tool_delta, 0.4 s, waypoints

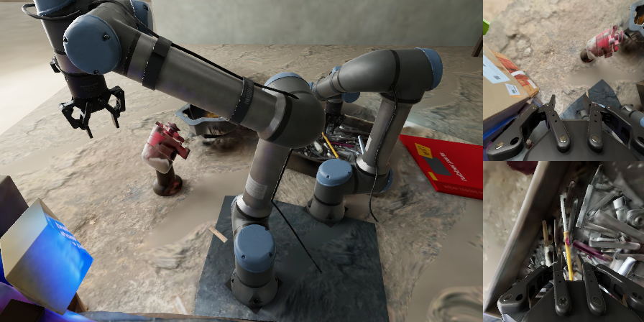R 431 776 1221, 0 100 0, 100 0 8, 34. L -353 378 614, -9 99 14, 76 -2 65, 61. Camera 892, -1 62 79, 100 1 0

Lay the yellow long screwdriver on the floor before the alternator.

R503500550500499488499 L500500500500500500501
